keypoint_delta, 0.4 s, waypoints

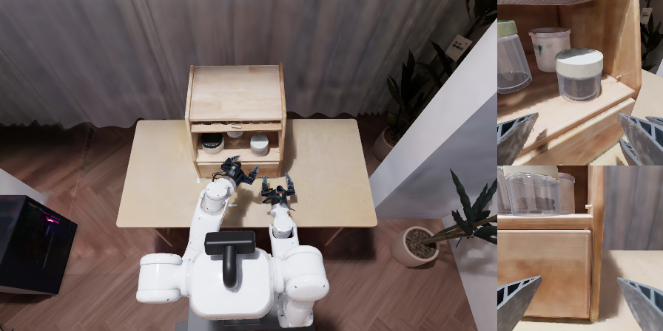R 112 1252 597, -8 12 99, 100 3 8, 86. L -16 1146 611, 48 39 79, 86 0 -52, 86. Camera 1350, -1 89 46, 100 1 0

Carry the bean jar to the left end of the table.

L552515587500500500500500501
